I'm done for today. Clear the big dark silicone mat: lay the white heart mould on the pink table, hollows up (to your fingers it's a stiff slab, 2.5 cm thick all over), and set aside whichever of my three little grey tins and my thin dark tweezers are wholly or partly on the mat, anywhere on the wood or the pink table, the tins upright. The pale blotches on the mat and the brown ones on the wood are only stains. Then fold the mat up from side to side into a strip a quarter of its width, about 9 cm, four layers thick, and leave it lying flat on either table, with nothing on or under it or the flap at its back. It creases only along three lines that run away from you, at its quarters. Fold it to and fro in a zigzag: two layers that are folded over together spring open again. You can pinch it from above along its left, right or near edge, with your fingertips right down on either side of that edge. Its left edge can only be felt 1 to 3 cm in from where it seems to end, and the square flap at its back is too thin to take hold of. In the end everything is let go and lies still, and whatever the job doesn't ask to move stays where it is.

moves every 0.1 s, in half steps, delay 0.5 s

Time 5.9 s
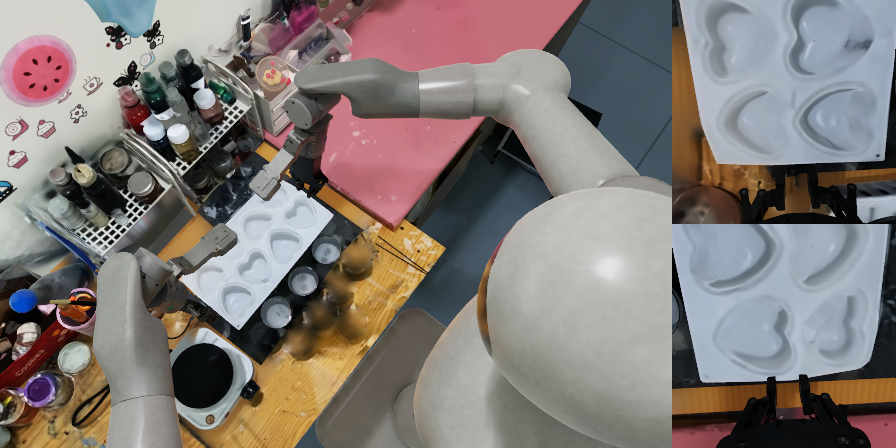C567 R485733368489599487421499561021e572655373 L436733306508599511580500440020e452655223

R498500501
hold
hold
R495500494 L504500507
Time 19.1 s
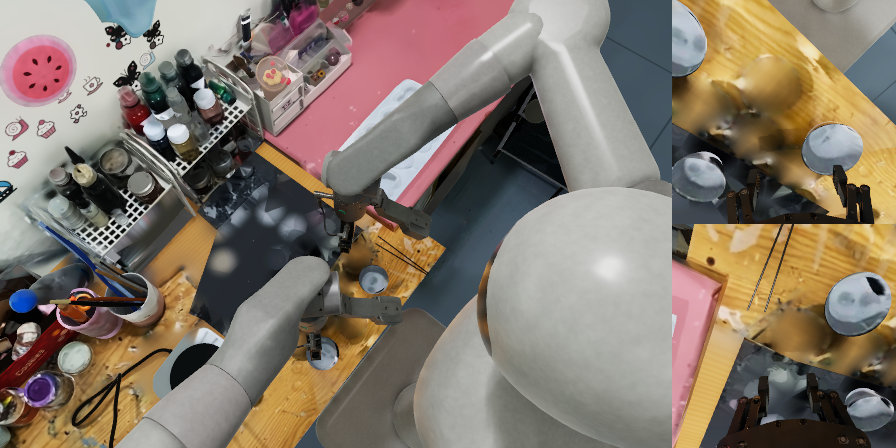C567 R506727342500600500477500403036e570626373 L490728295500600500509500400069e453629235

R486524527502518499500e487528497 L496502529
R493514504497508500500 L500500513e508490516
R497504497 L503498503e506488510
R499502496 L497496503
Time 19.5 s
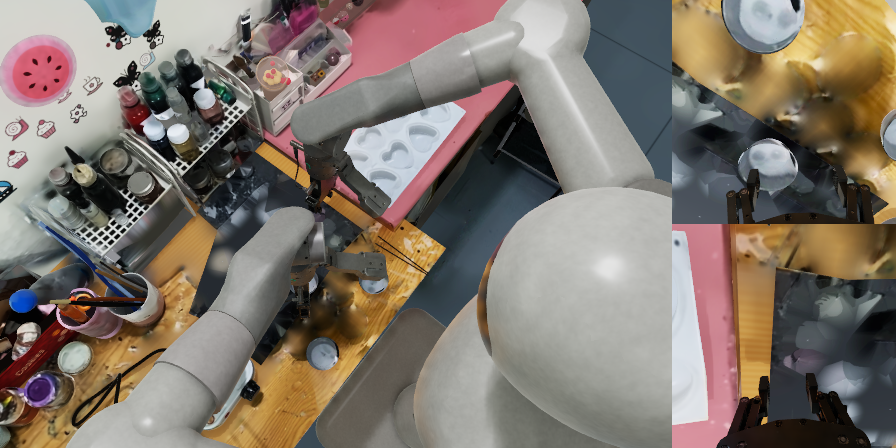C567 R493731362499600500445499417035e566631372 L485730314500600500509500400069e456631247

R499502496
R501502494
R501502494
R499502496
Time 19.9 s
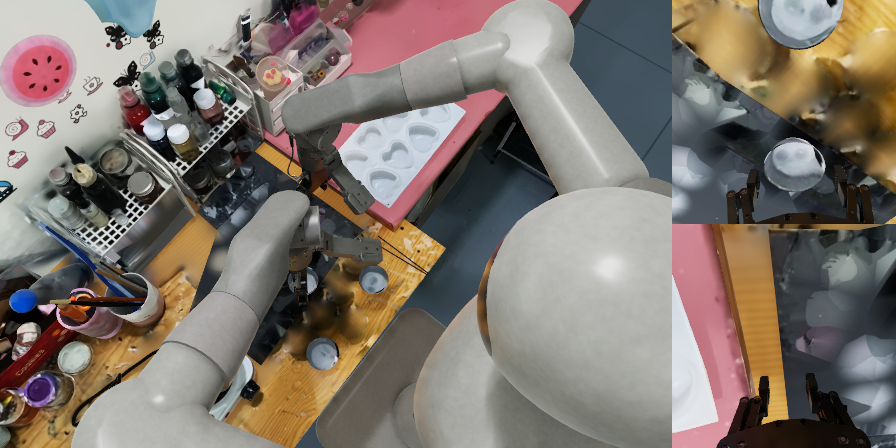C567 R491734368500600500435500424035e563635371 L484730319501600500509500400069e458631252

hold
hold
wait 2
R500502500 L502506499
R502506499500504500500 L500510497
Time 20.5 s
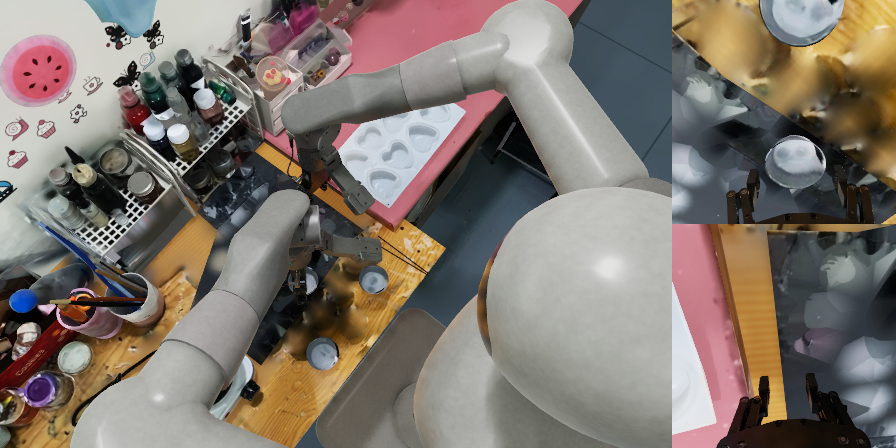C567 R491735367500600500435500424035e563635371 L484730319500600500509500400069e458631252

R502508499 L501514494
R502508499 L500514497
R500508500 L500516497e506498510
R500508500 L499516498e506496510
R501510502 L497512500
R501510502 L500512500
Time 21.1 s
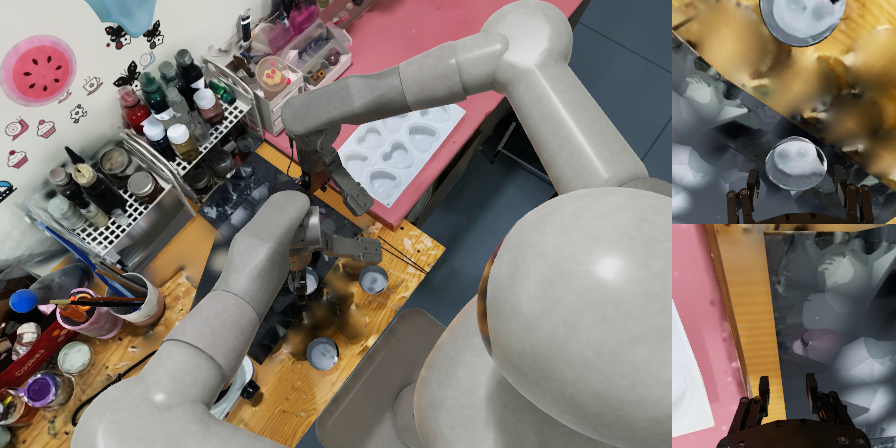C567 R491735367500600500434500425035e563635371 L484731319500600500509500400069e458631253

R501510502 L502514499
R501510502 L500514497
R501510502 L500514497
R501510502 L502508499
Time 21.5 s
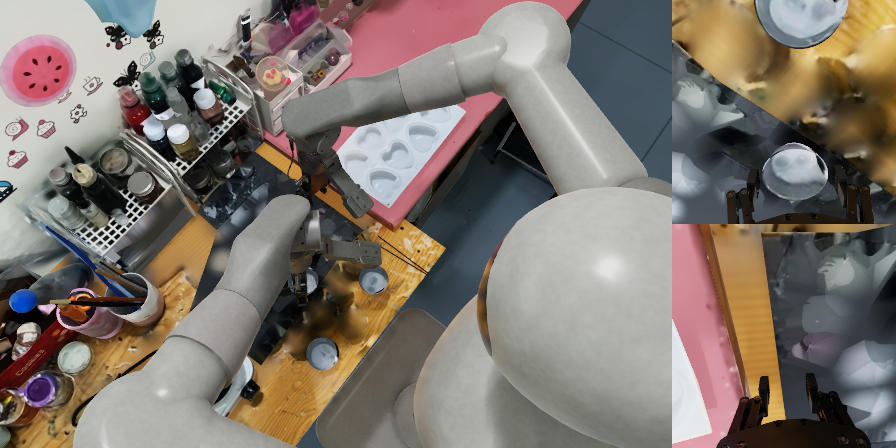C567 R491737367500600500434500425035e563636371 L484734319500600500509500400069e458631254

R501512502 L502504499
R501512502
R501512502
R500500500 L500500500
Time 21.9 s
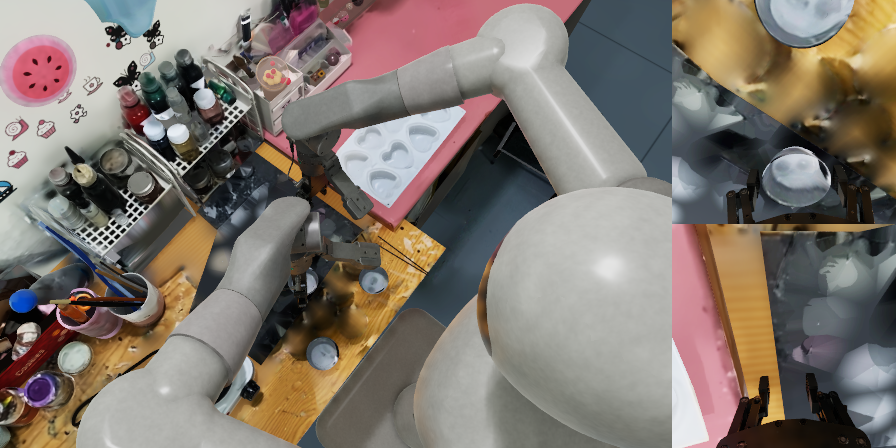C567 R491738367500600500434499425035e562637371 L484736319500600500509500400069e459632254

hold
R500500500
hold
R500500500500500500467 L502500499500500500472
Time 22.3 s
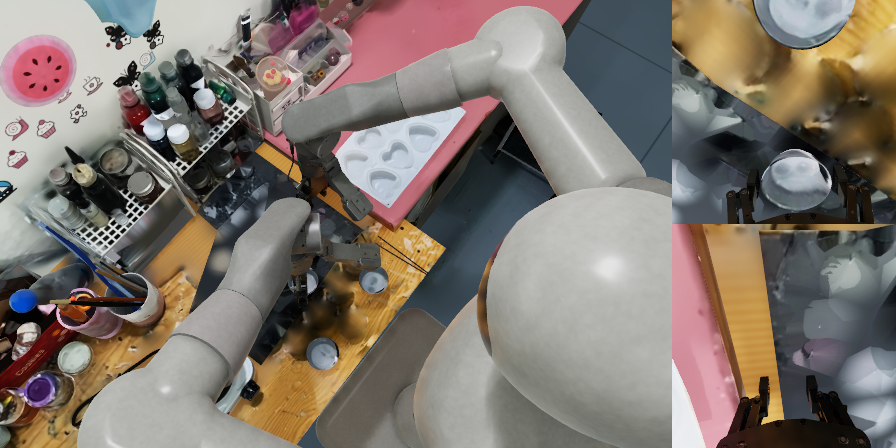C567 R490740367500600499434499425034e562638371 L484736319500600500509500400069e459632254

R500500500500500500467 L500500500500500500472
R501500502500500500479 L500500500500500500482
R500500500500500500492 L500500500500500500486
R500500500500500500492 L500500500500500500486
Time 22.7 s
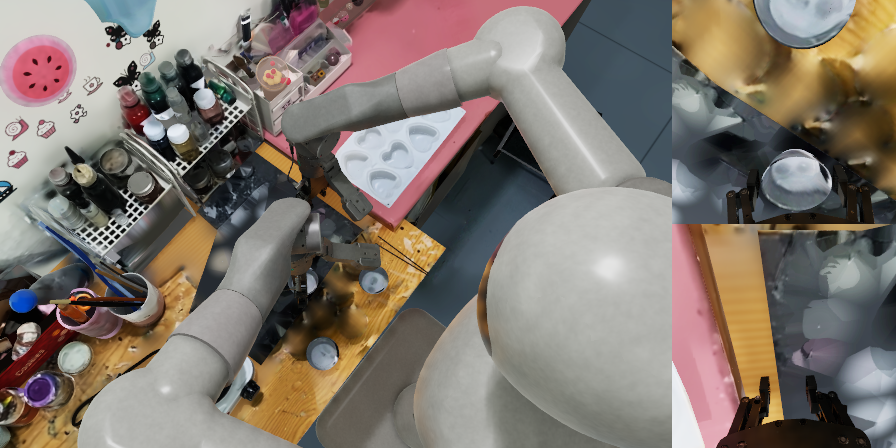C567 R490740367500600500434500425034e562638371 L484737319500600500509500400069e459632254

R500500500500500500492 L500500500500500500486
L502492499
L503482497
L523470484
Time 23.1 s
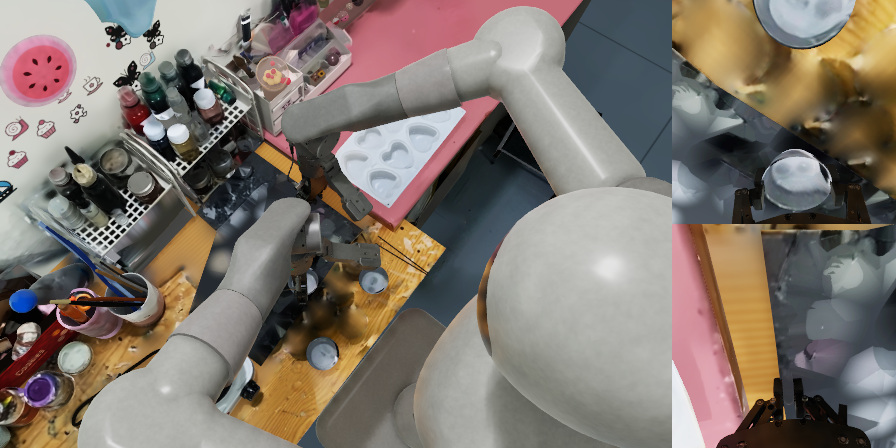C567 R490740367500600500434500425009e562638371 L484737319500600500509500400057e459632254

L540466470
L566478451
L582490439
L579504442
L566516451
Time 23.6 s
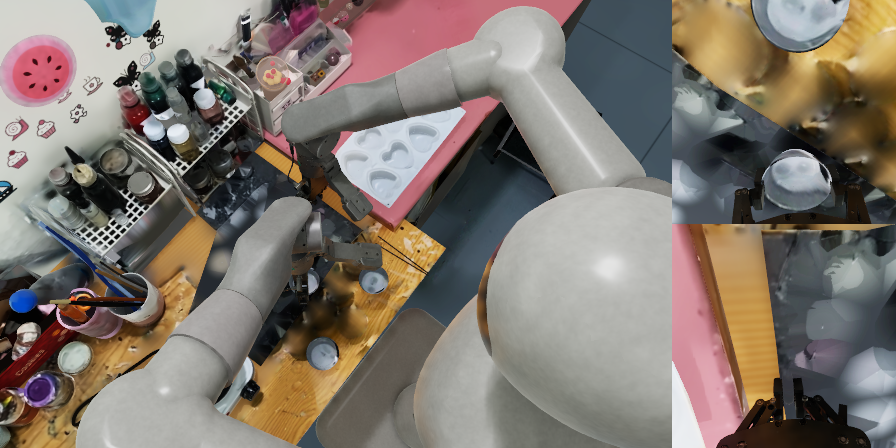C567 R490740367500600500434500425009e562638371 L485734318500600500509500400057e458631254

L541526468e495536504
L523532484e497538505
L509524492
L500512497
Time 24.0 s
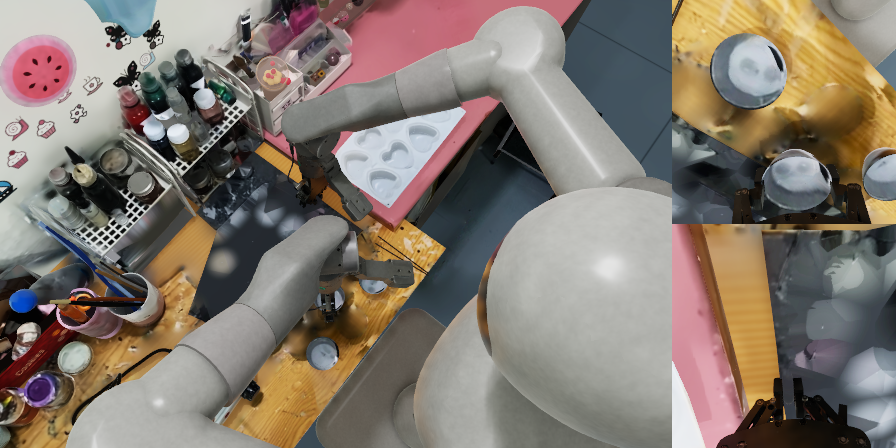C567 R490740367500600500434500425009e562638371 L499731308500600500509500400057e458629251

L497504503498500501514
L498502501500500500514
L500502500500500500511
hold
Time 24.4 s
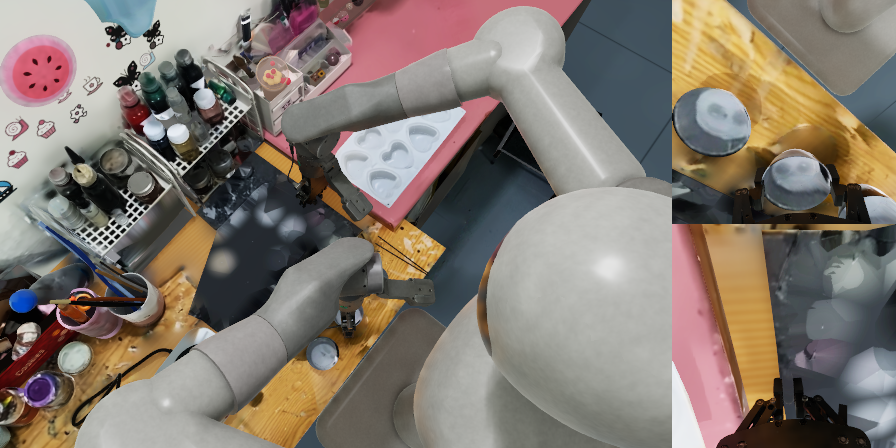C567 R490740367500600500434500425009e562638371 L506736302500600500508500400057e457635252

hold
hold
hold
R499486498 L500488500
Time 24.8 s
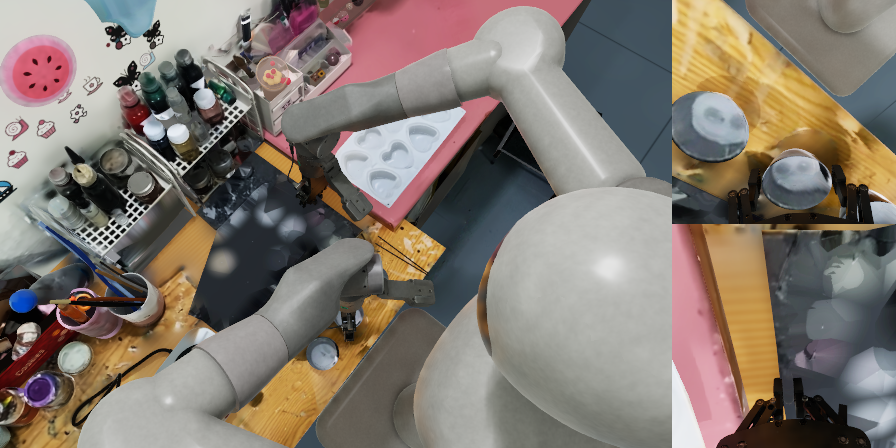C567 R490740367500600500434500425009e562638371 L506737302500600500509500400068e457635252

R499470498 L500476500
R498438494501498504492 L487456490
R496412493502498506492 L472442479
R498394491504498507492 L443448456
R499388493504498507492 L419462437
R499386493504496507492 L405472423
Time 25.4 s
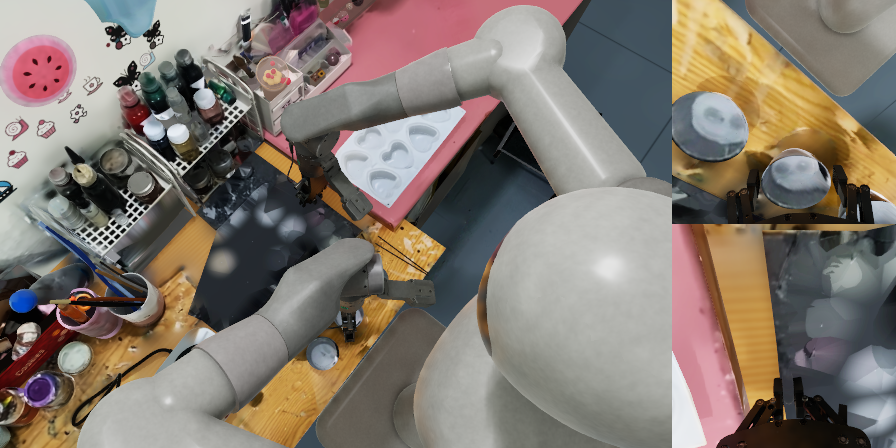C567 R490738367500600500434500425009e562636371 L507736302500600500508500400069e457634251

R498386491504494507492 L401476419
R496390483501492507492 L400478417e503488360
R491390476499492508492e515428480 L401478419e514498364
R479400463496494508492e504428473 L404480419
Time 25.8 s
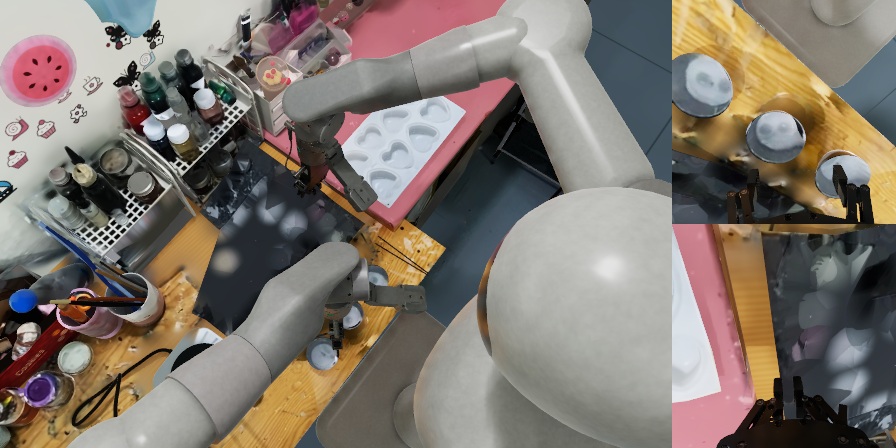C567 R490720364497600501435499424009e567628372 L499727296500600500508500400069e455627240

R473408455496494508492 L402478420
R460432437492494509492 L398478418
R449446420489494512492 L395478418
R443472412486494512492e463474471 L402480423
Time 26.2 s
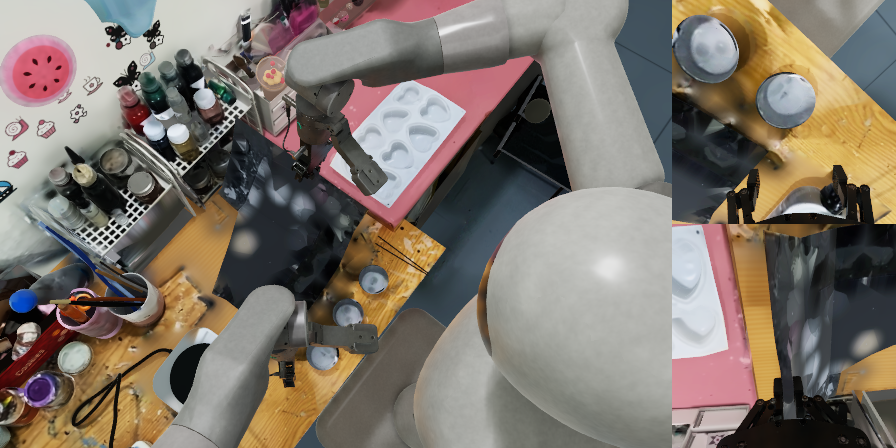C567 R490698361492600501438496421009e572617371 L478722279500600500507500400069e454623213

R439488411485494510492e457482471 L410480429e536544434
R441508417486496509492 L438486450e524534457
R438520413485496510492 L462494470
R438526413484494508492 L483496486
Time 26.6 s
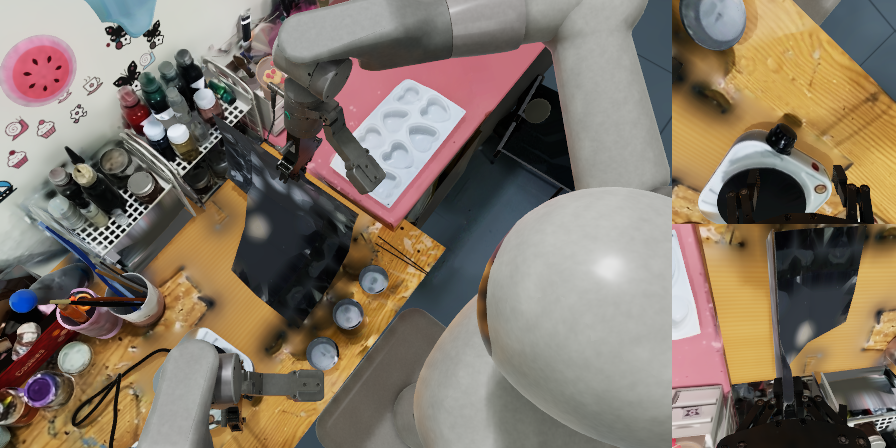C567 R484682349486599495442488420009e570607366 L458718262500600499507499400069e460625189

R437526412484494508492 L492496496
R437526412484496508492 L497496500
R439526411482498510492 L497496500
R441536414484500508492e450560487
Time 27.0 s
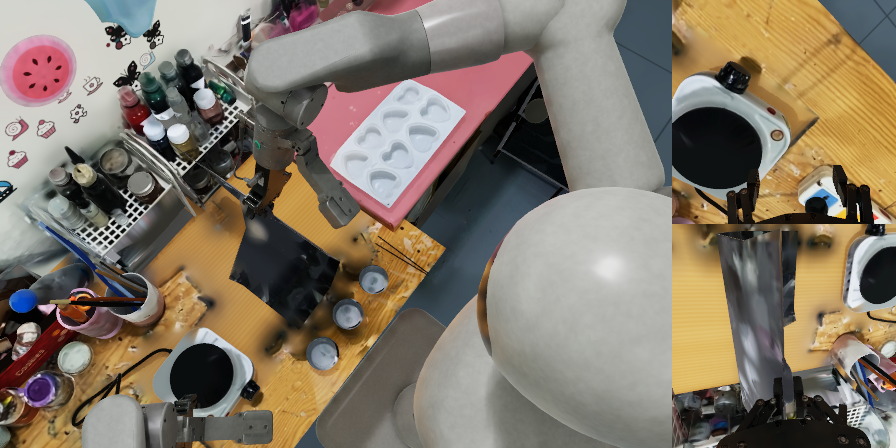C567 R471680330479596484446475419009e561605361 L443715249500600500508500400069e466632177

R443544420486500509492e452568486
R457560429485500507492
R467570444488500505492
R482560469494500502492
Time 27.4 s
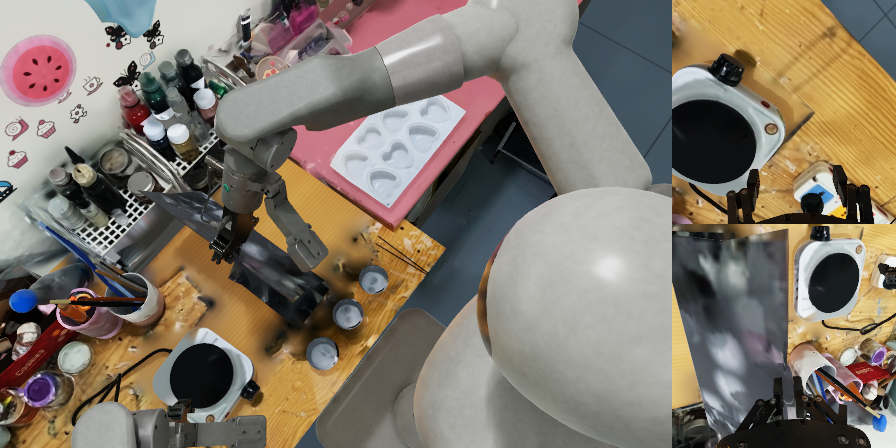C567 R458685312473592472451462421009e550611357 L441715248500600500509500400069e467632177

R492544484
R504516505e502524509
R517498520502502496492e513512518
R533476546506506495492
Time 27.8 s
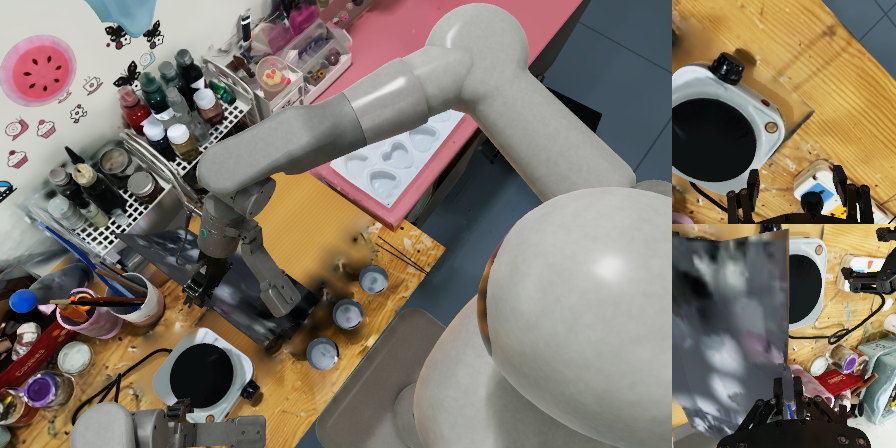C567 R447694297466587464454452425009e541622353 L441715248500600500508500400069e467632176

R547462562510506494492
R554464577514506491492
R556478583514508491492
R560504588514508488492e550500539
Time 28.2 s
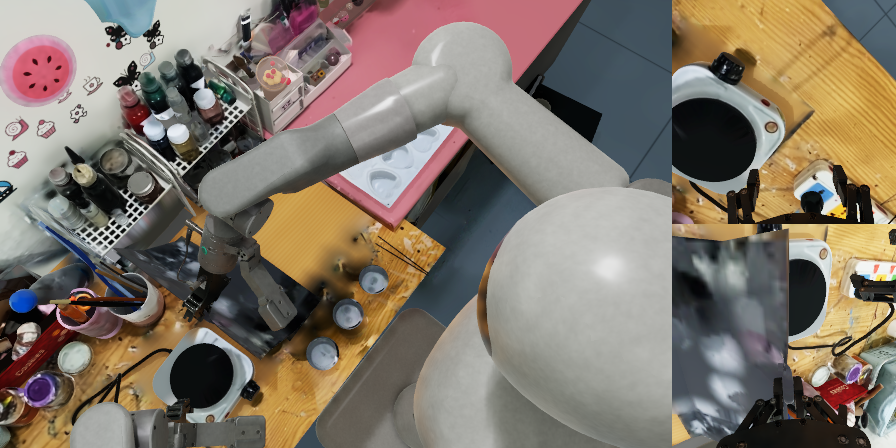C567 R446701296466587464455451426009e540627353 L441715248500600500509500400069e467632176

R561522589514508488492e548512538
R561538579510508487492
R564548580511506485492
R561560577510506487492
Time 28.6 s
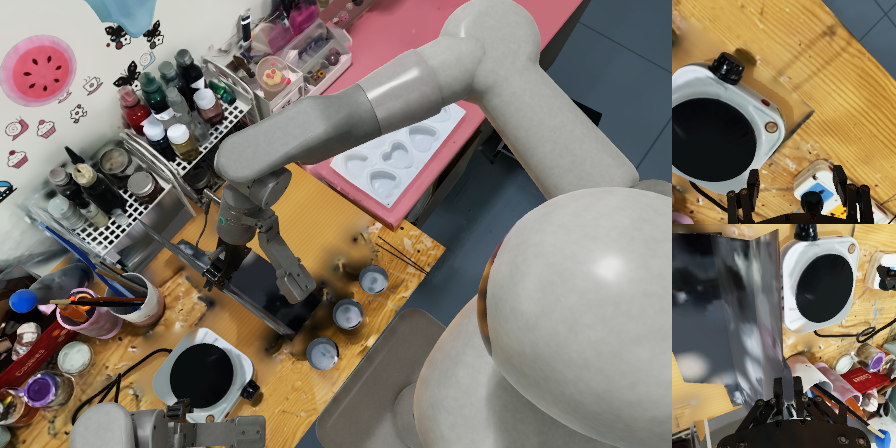C567 R456695309470591472449460424009e547622359 L441715248500600500509500400069e467632176

R559566574510506487492
R554576567507504486492
R551582561507502486492
R545586554505504488492
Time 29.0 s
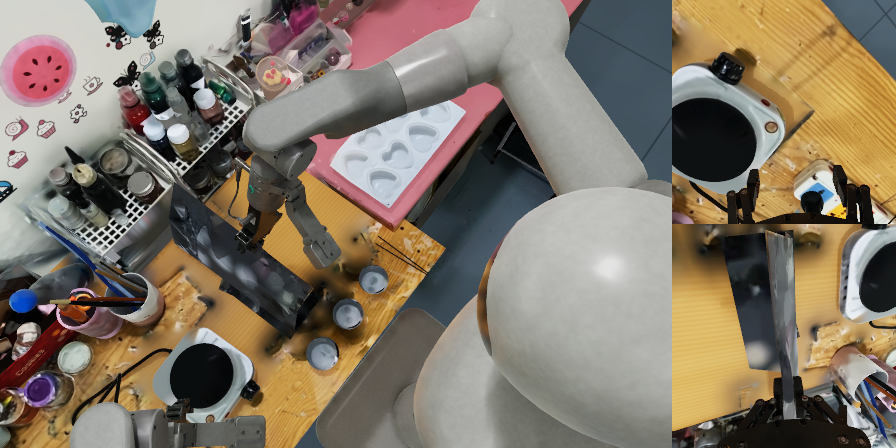C567 R468700326477596483441472424009e556623366 L441715248500600500509500400069e467632176

R538586546505504491492
R530566533504502492492
R522544520501502494492
R510522509
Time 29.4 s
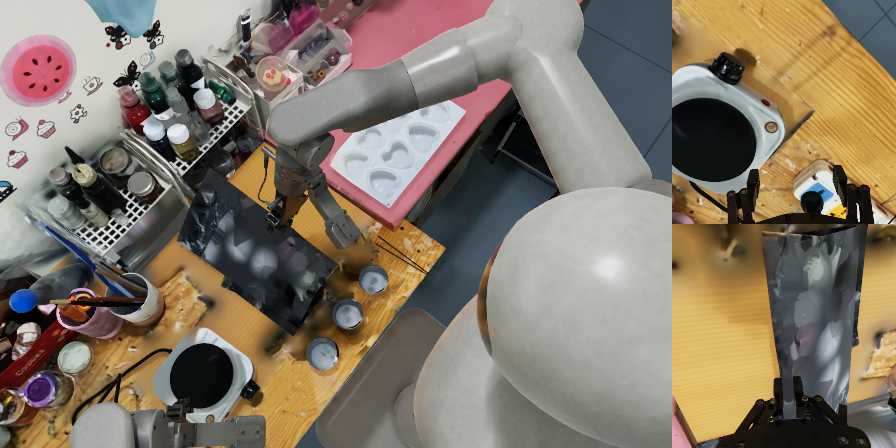C567 R478713341485598490437483424009e562626370 L441715248500600500509500400069e467632176

R507510505
R503504503
R503504503
R504504502
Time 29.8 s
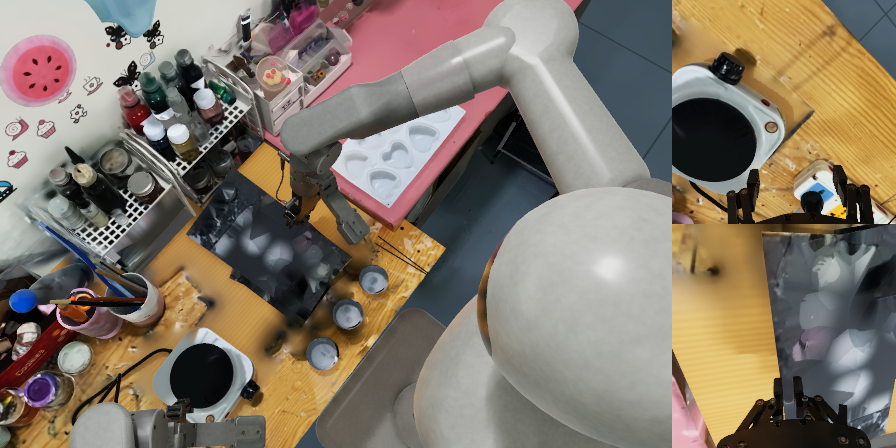C567 R484727349490599494435489424009e563632371 L441715248500600500509500400069e467632176

R504504502
hold
hold
hold
